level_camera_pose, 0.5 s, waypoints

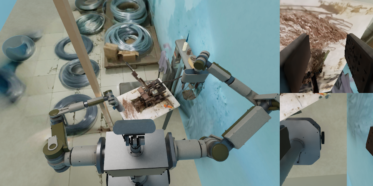R 341 891 626, 0 100 2, 100 0 4, 84. L -171 1263 684, 9 91 41, -62 -28 74, 36. Camera 1393, 0 84 54, 100 0 0
R585723406500600502600500504084 L457816421509591541438472574036

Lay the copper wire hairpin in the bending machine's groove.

L467827448510584553403496526026
